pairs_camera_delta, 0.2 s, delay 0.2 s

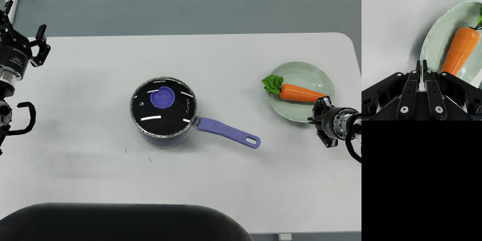R 357 -1 971, -11 -6 99, -20 -98 -8, 7. L -359 -251 847, 14 -91 39, -53 -40 -74, 88. Camera 924, 0 -40 -91

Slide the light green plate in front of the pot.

R: position x=+1 y=-1 z=-2 rotation rx=+0.2 ry=+0.4 rz=-0.5 grip=-7
